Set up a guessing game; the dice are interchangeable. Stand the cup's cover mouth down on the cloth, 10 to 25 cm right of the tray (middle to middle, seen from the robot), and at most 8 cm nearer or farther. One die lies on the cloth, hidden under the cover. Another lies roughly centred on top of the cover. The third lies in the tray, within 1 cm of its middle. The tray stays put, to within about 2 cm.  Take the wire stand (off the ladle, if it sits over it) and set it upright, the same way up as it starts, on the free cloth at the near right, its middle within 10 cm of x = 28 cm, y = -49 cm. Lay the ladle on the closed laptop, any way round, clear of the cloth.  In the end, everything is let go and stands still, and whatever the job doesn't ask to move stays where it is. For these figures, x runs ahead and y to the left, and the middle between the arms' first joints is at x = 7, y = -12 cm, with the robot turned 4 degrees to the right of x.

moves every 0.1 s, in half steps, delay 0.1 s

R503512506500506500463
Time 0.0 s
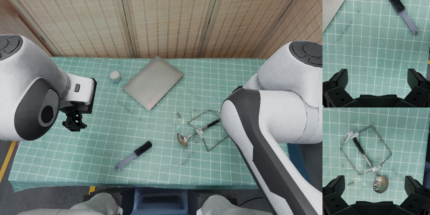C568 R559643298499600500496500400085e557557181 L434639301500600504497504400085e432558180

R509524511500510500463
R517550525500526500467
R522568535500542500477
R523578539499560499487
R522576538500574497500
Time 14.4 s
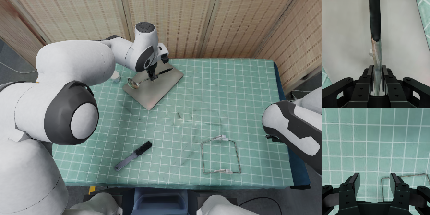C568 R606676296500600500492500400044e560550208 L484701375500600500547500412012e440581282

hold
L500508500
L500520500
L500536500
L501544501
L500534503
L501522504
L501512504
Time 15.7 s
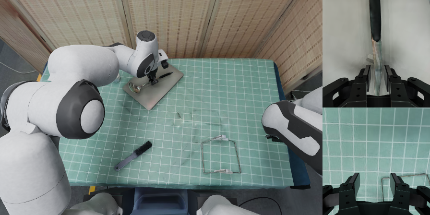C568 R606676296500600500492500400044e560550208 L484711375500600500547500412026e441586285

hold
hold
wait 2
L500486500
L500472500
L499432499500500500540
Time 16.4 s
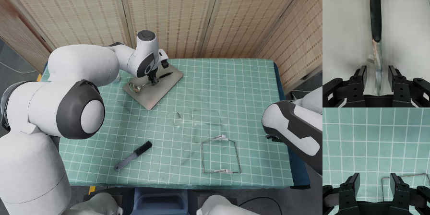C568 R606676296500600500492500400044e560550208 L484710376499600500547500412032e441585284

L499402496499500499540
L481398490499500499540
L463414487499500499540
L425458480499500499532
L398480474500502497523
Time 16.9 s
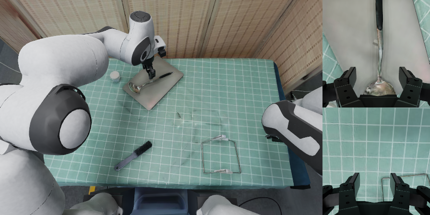C568 R606676296500600500492500400044e560550208 L478689375499600500547501412067e438574276

L376496470500502497514
L374500470501500499506
L376502470
L378502471
L374502470
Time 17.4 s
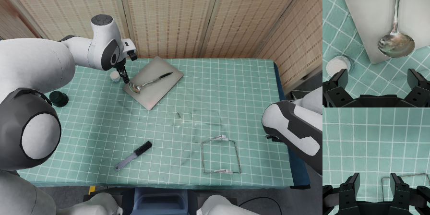C568 R606676296500600500492500400044e560550208 L446687368499600500547500412085e429566267

L374502470
L376502470
L378502471
L375500474
L374502473
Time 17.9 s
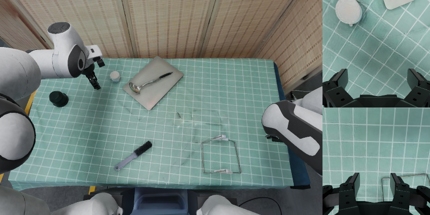C568 R606676296500600500492500400044e560550208 L412688361499600500547500412085e421563261

L376502472
L376502472
L377502475
L375504477
L386504477
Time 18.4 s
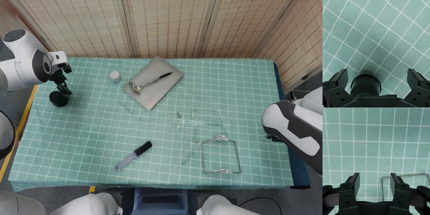C568 R606676296500600500492500400044e560550208 L378688354499600500547501412085e412563259

L398502479
L433500488
L459500494
L490502499
hold
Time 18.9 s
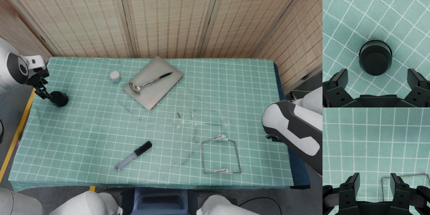C568 R606676296500600500492500400044e560550208 L359689350499600500547500412085e406566259

hold
hold
L499514501
L496528501
L492552503
L492566503
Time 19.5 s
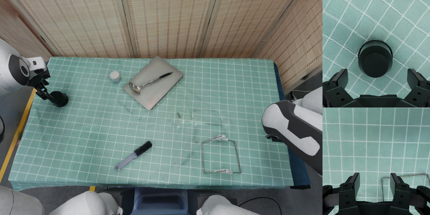C568 R606676296500600500492500400044e560550208 L358693350500600500547500412085e405567261

L494570503
L497564503
L497550503
L497542503
L497530503
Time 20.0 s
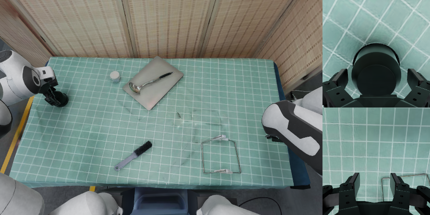C568 R606676296500600500492500400044e560550208 L358709350500600500547500412085e400574267

L499522501
L499510501500500500462
L499504501500500500462
L499500501500500500465
L499500501500500500475
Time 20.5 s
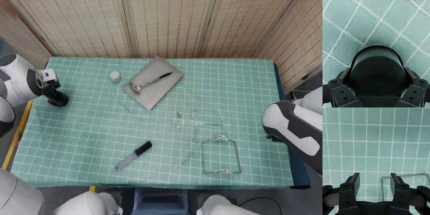C568 R606676296500600500492500400044e560550208 L357713350500600500547500412071e399577269

L500500500500500500477
L500500500500500500477
L500490500500500500477
L500480500
L501452499
L504432496
L521436476
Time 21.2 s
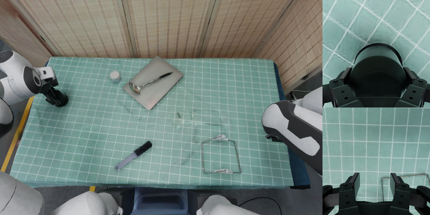C568 R606676296500600500492500400044e560550208 L357707350500600500547500412070e401574267

L537456458
L564486428
L579496415
L582506409
L574510421
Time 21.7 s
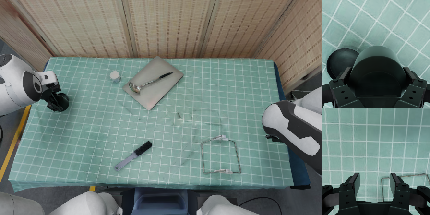C568 R606676296500600500492500400044e560550208 L370700335500600499546499411070e409563257

L546536450
L528558471
L510560493
L501546499
L497522503
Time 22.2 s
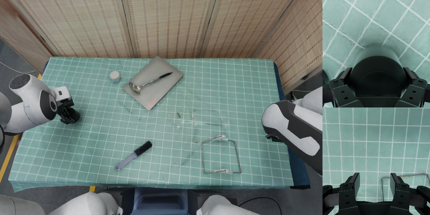C568 R606676296500600500492500400044e560550208 L380711325501600500547499412070e411562256

L499516501
L499510501501500501515
L499504501501500501515
L500500500499500501515
L500500500499500501508
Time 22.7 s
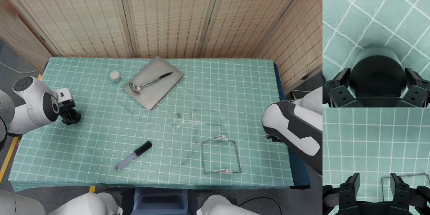C568 R606676296500600500492500400044e560550208 L379713326500600500547500412081e409564258

hold
hold
hold
hold
hold
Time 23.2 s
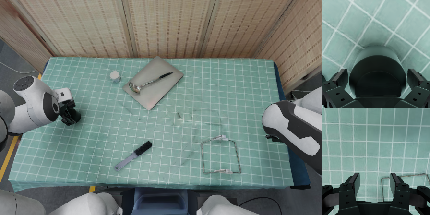C568 R606676296500600500492500400044e560550208 L379713326500600500547500412085e410563257

L501488499
L500476500
L501442499
L503420497
L497420503501500499460
L489438506501500499460
L467476526500500497460
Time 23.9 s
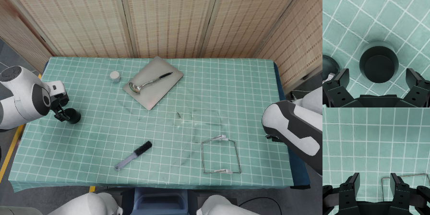C568 R606676296500600500492500400044e560550208 L378698326499600500547501412077e415558250

L450496543499500499460
L425512566499500499460
L414520575499500499465
L415516571500500500475
L426512562500502500484
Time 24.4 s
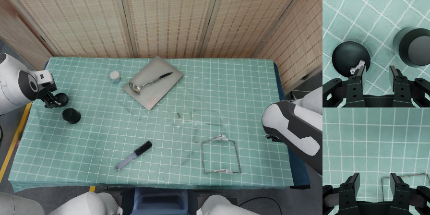C568 R606676296500600500492500400044e560550208 L362698340500600500547501412030e408564257

L455506540500502500493
L472504526
L489502509
hold
hold
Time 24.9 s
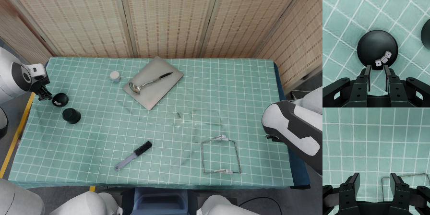C568 R606676296500600500492500400044e560550208 L353700348499600500547501412018e402571264

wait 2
L503504503499490499500
L507510507499482499500
L509520514500462500500
L510526515501446501500
L506526514501454501500
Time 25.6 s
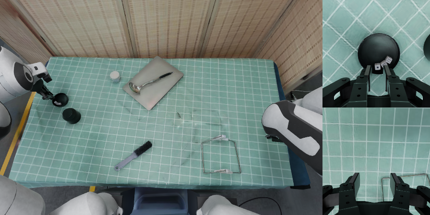C568 R606676296500600500492500400044e560550208 L354702349500600500564500423018e402572266

L506524511500466500500
L502530510500482500500
L502538507
L501536504
L499528501
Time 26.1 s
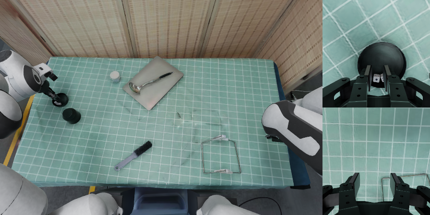C568 R606676296500600500492500400044e560550208 L356710351500600499578500438018e403576270

L497518503
L499518504
L496512499
L491504492
L488498489
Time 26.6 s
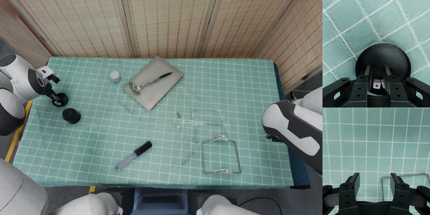C568 R606676296500600500492500400044e560550208 L355715350500600499578500438018e402579272

L490500487
L496500493
hold
L501498501501500501482
L501500501500500500482
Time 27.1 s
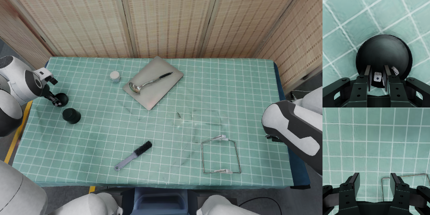C568 R606676296500600500492500400044e560550208 L353714348500600500578500438017e401578271

L501502499500500500485
L501502499500500500490
L500502500500500500490
L500502500500500500490
L501494501
L504486504
L504462504
L503442503
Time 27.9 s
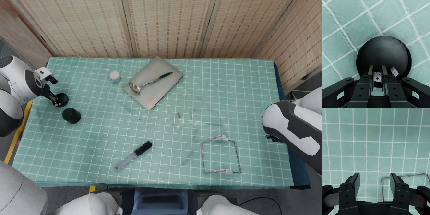C568 R606676296500600500492500400044e560550208 L354713349500600500578500438011e402577271

L518436501
L537444502500496500490
L577470507
L599488510500494500490
L620502511500492500490
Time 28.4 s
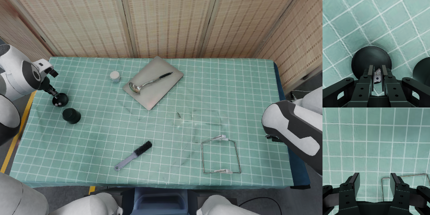C568 R606676296500600500492500400044e560550208 L365701350500600500580500439011e409570266

L622502515501492501490
L609508514501494501490
L594516513500494503490
L552540506
L527554504
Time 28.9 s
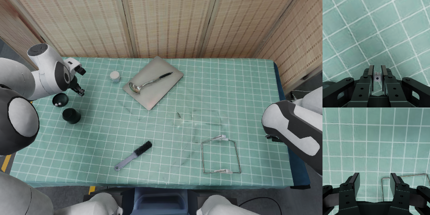C568 R606676296500600500492500400044e560550208 L393704353500600500583500444011e418567267

L500552503
L499536504
L499516507
L499512504
L499508504
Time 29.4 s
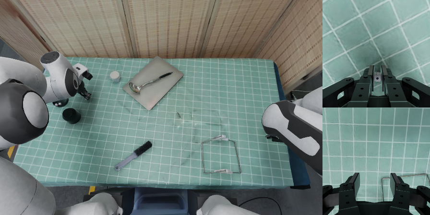C568 R606676296500600500492500400044e560550208 L395714353499600500583500444011e418572272

L499502504
L499498504501500499514
L500500503500500500512
L500500503500500500512
hold
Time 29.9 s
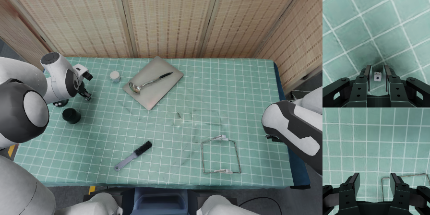C568 R606676296500600500492500400044e560550208 L395715353500600500583500444021e418572273

hold
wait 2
L500488500
L500474500
L499438496500498500540
L498414493500496500540
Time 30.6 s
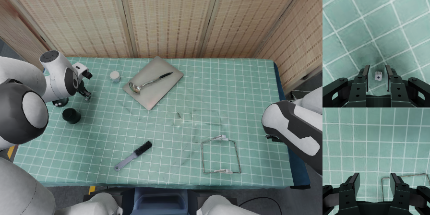C568 R606676296500600500492500400044e560550208 L395712354499600500583501445024e418571271

L487416471500494500540
L476434449499492499540
L459468416499492499540
L450482399501492499533
L452494400503492500524
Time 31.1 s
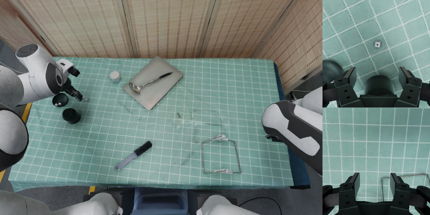C568 R606676296500600500492500400044e560550208 L388695342500600499587500450066e420561257

L457498412503494500515
L475498445500498500506
L484498465
L496498487
L500500494
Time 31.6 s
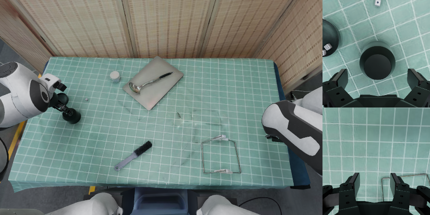C568 R606676296500600500492500400044e560550208 L380695326500600499589500453085e419556248

hold
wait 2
L500514500
L500532500
L500558500
L500570503
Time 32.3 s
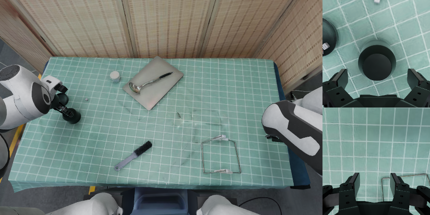C568 R606676296500600500492500400044e560550208 L379699325499600499588500453085e418557250

L501564504
L500552506
L500534503
L499524501
L499510501501500499462
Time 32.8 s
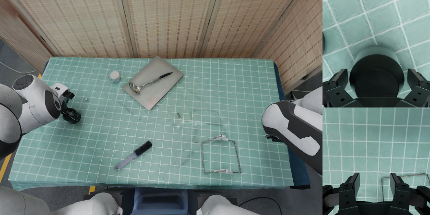C568 R606676296500600500492500400044e560550208 L380712325499600499588500453085e415563259

L499504501501500499462
L499500501501500499465
L501500501500500500475
L501502501500500500477
L501502501500500500477
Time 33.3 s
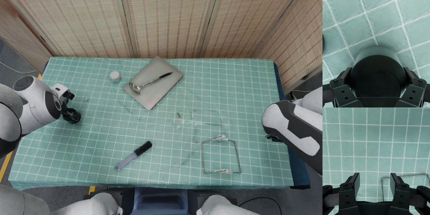C568 R606676296500600500492500400044e560550208 L380713326500600500588500453070e414564260

L500502500500498500477
hold
L500490500
L500478500
L504452507
L510434513500498500490
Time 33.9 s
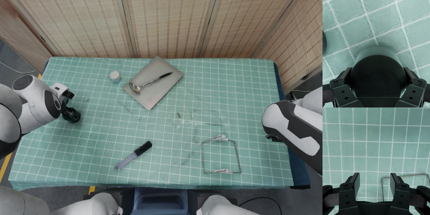C568 R606676296500600500492500400044e560550208 L380711326500600500589501454070e415563260

L526450545500494500490
L538474570497490500490
L551500597497488500490
L554500605499488501490
L537516577500490500490
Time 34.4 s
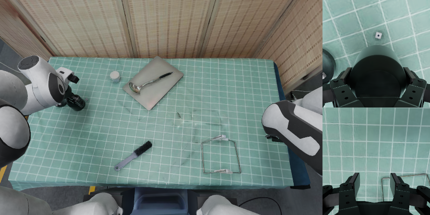C568 R606676296500600500492500400044e560550208 L389703342500600500592500460069e419563261

L522532549499494499490
L503546517
L502542510
L501526501
L500516500
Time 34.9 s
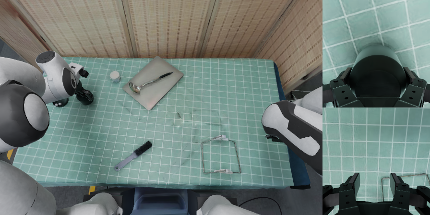C568 R606676296500600500492500400044e560550208 L394712351500600500593500464069e420570271

L499504501500500500516
L499504501500500500516
L499504501500500500516
L500502500500500500515
L500496500500500500506
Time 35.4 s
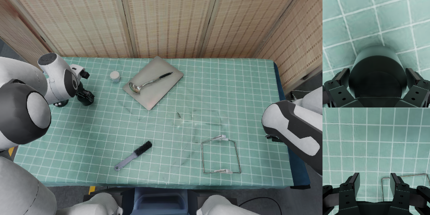C568 R606676296500600500492500400044e560550208 L394714351500600500593500464082e419571272

L500494500
hold
hold
hold
L500486500
L500474500
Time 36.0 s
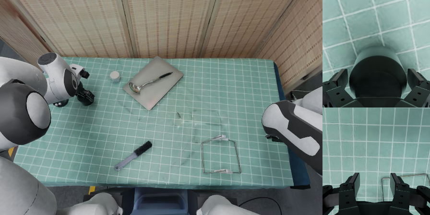C568 R606676296500600500492500400044e560550208 L394713352500600500593500464085e420570271

L500440500
L500418497
L487420493499498501460
L477438489499496501460
L445478483500494500460
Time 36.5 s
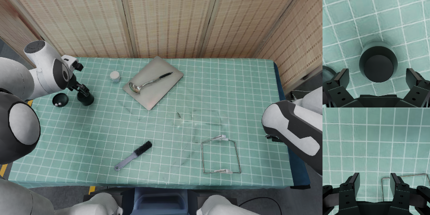C568 R606676296500600500492500400044e560550208 L392697351500600500593500465077e421564263

L420496476500492500460
L392508468500490500460
L384510471500490500466
L398520479500492500475
L411530480500494500485
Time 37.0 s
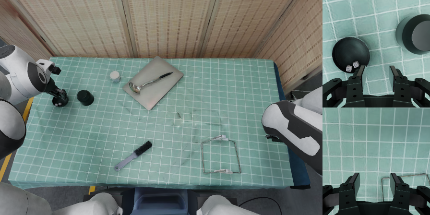C568 R606676296500600500492500400044e560550208 L368696344499600500596501473030e415564261

L447530488500496500494
L467522496
L490508502
L497502503
hold
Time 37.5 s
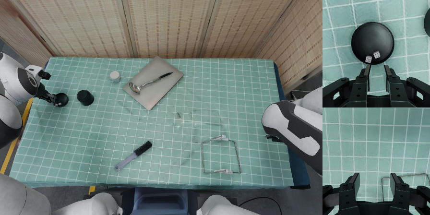C568 R606676296500600500492500400044e560550208 L358701341499600499597500475020e410568265

hold
L502508513501498499500
L505514521501496499500
L506528531500492500500
L506536534500490500500
L503540523
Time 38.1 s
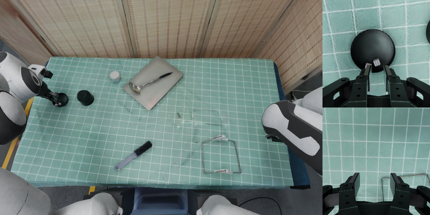C568 R606676296500600500492500400044e560550208 L359705345500600500598500479020e410570268

L500538508
L497528500
L500520503
L500516503
L500518503
